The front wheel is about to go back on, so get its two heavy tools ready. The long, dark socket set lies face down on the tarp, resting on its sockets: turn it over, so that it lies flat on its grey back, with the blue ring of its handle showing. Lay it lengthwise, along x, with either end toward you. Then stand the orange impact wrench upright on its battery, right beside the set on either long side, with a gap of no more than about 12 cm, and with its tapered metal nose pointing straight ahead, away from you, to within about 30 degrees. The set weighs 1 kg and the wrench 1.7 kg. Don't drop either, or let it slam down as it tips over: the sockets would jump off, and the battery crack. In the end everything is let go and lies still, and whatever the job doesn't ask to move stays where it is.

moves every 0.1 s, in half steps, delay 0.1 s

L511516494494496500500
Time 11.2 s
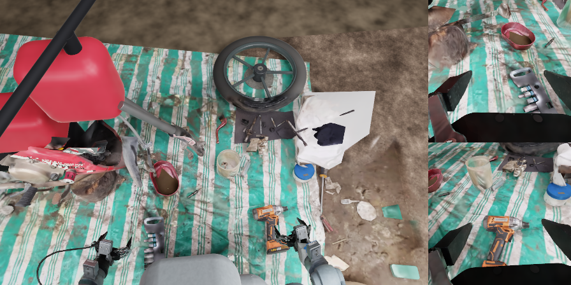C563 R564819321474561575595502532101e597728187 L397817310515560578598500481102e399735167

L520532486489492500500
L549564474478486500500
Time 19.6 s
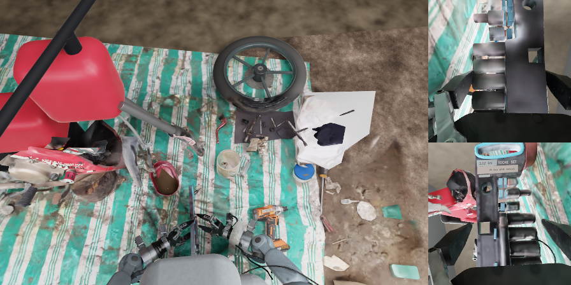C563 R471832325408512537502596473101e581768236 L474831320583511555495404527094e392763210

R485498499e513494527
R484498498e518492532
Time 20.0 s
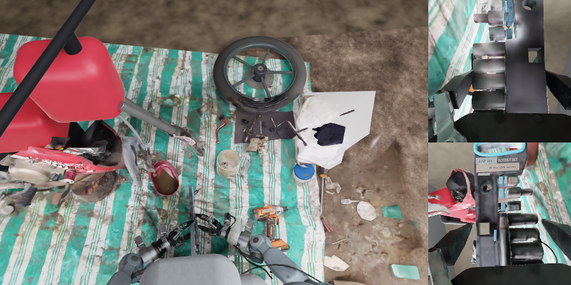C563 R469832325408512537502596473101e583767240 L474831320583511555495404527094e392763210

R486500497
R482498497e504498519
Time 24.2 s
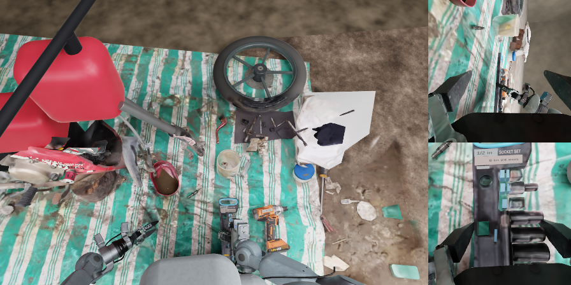C563 R511861318489590543599509506094e594760246 L433830321578529556526404514102e366740215

R507542498505496481490 L498506495e491490514
R495548502504498495490e469522492 L499504497e490490515
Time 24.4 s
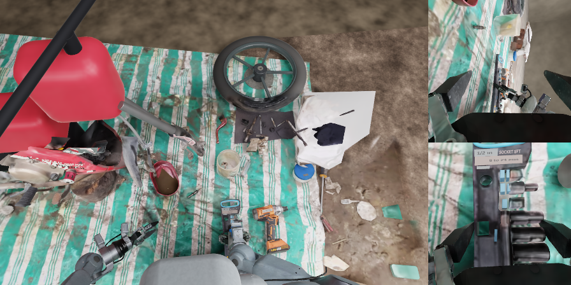C563 R513866317497590544600500508094e591762246 L433831320577530556526405515102e366740216

R488534508e478516491
R492520505
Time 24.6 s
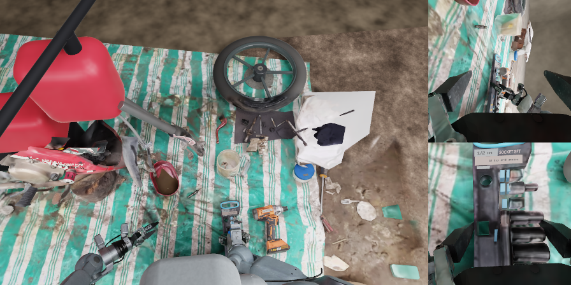C563 R513871317497590544600500508094e589764246 L433831320577530556526405515102e365739216

R491502507
R486492509
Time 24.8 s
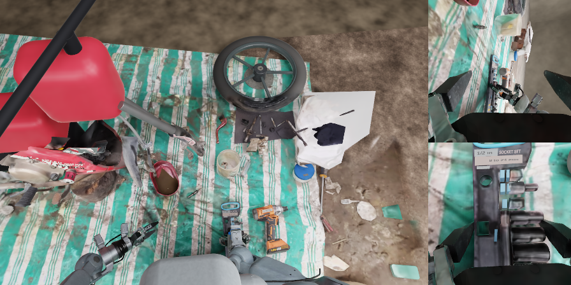C563 R513872317497590544600499508094e588764245 L433831320577530556526405515102e365739216

R486490509
R486490508
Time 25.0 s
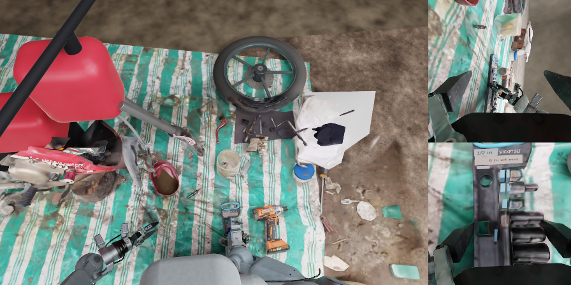C563 R513873317497590544600499508094e588764245 L433831320577530556526405515102e365739216

R486488508
R488490508
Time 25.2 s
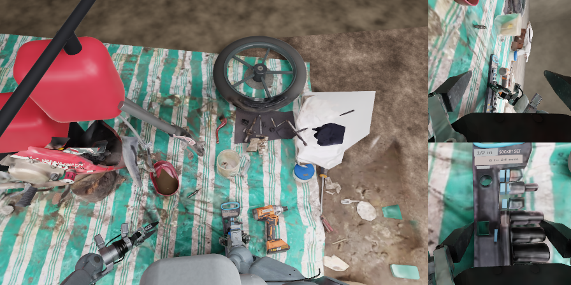C563 R513872317497590544600499508094e588764245 L433831320577530556526405515102e365739217

R492492505
R496496505
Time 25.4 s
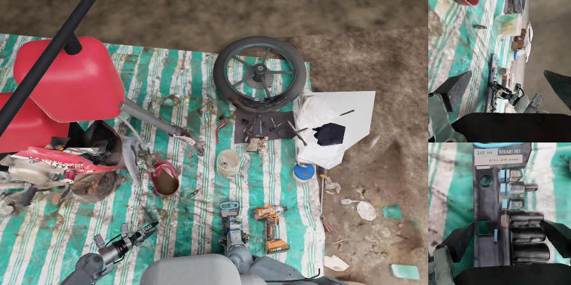C563 R512872317496589545600500508094e588764245 L433831320577530556526405515102e365739217

hold
hold
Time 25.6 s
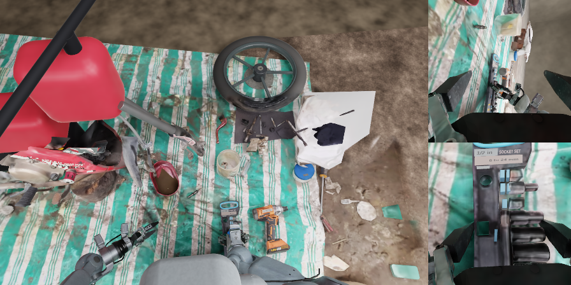C563 R512871317496589545600500508094e588764245 L433831320577530556526405515102e365739217

hold
hold
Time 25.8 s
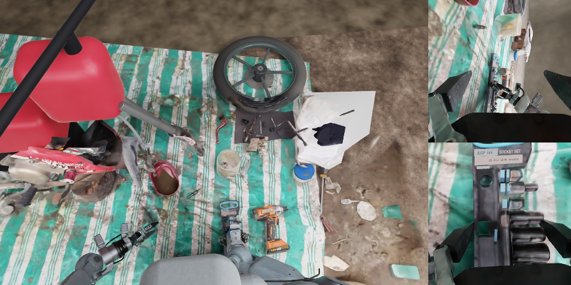C563 R512871318496589545600500508094e588764246 L433831320577530556526405515102e365739217

hold
R500506500
R500512500
R501510498
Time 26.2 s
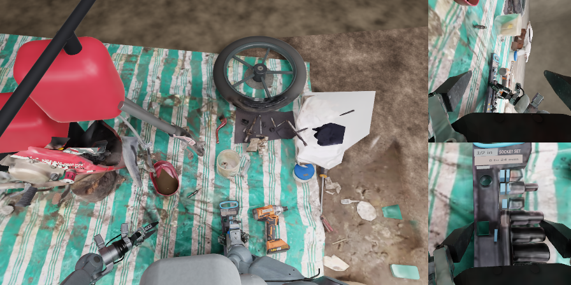C563 R511872318496589545600501508094e588764246 L433831320577530556526405515102e365739217

R503512497
R501516496
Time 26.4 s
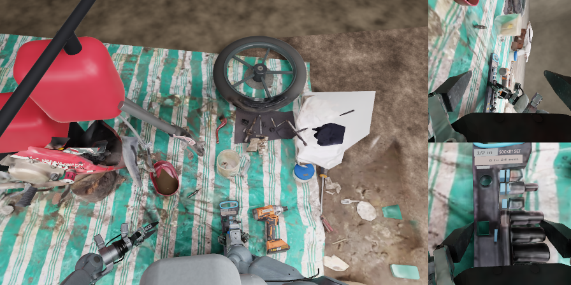C563 R511872318496589545600501508094e587765246 L433831320577530556526405515102e365739217

R502514494
R502514494
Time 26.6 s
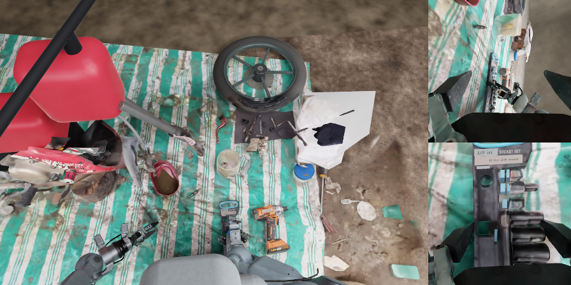C563 R511873318496589546600501508094e587765246 L433831320577530556526405515102e365739217

R502518494
R500500500500500500490
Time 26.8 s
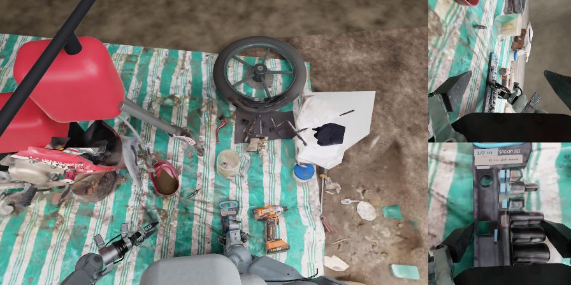C563 R511873319496589546600501508094e587765246 L433831320577530556526405515102e365739217

R500500500
R503506497
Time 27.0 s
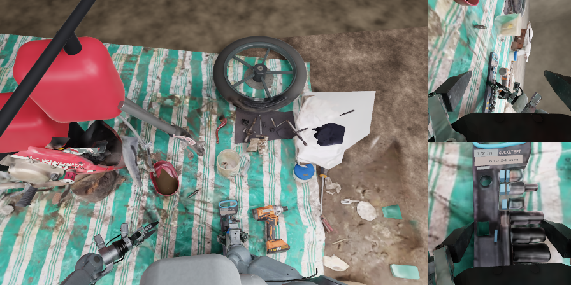C563 R510873319495588546600501508094e586765246 L433831320577530556526405515102e365739217

R504506500
R503504499
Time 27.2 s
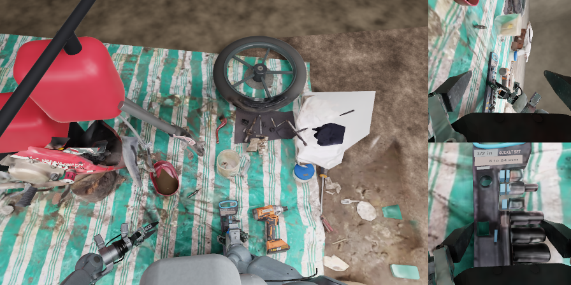C563 R511873319496589546600501508094e586765246 L433831320577530556526405515102e365739217

R503502499
R501504496
R501504496
R501506498
R501508498
R501510498496500500490
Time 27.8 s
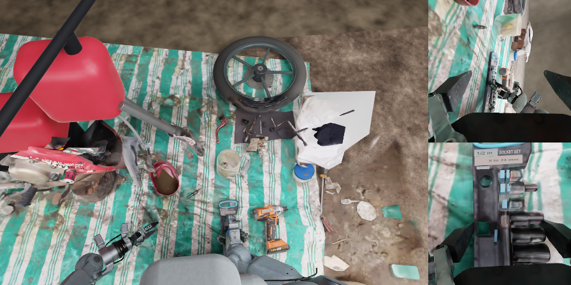C563 R511873319496589546600501508094e586765246 L433831320577530556526405515102e365739217

R503512497
R504512495
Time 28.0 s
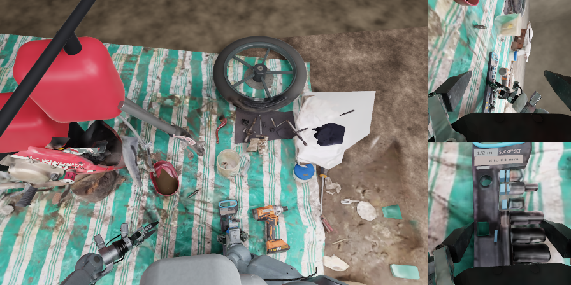C563 R510873320496589546600501508094e586765246 L433831320577530556526405515102e365739217

R500500500500500500490
R500500500
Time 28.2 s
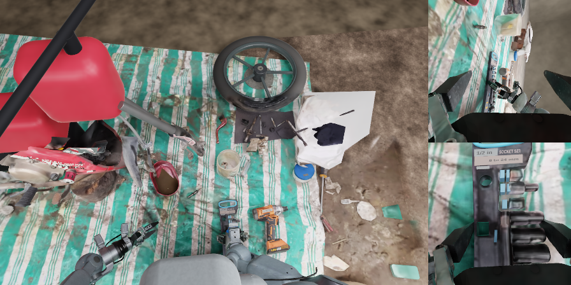C563 R510874320495589545600501508094e586765246 L433831320577530556526405515102e365739217

R501492498
R498492499
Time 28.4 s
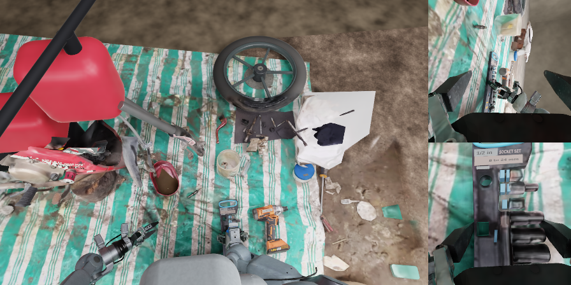C563 R510873320496589546600501508094e586765246 L433831320577530556526405515102e365739217

R499494497
hold
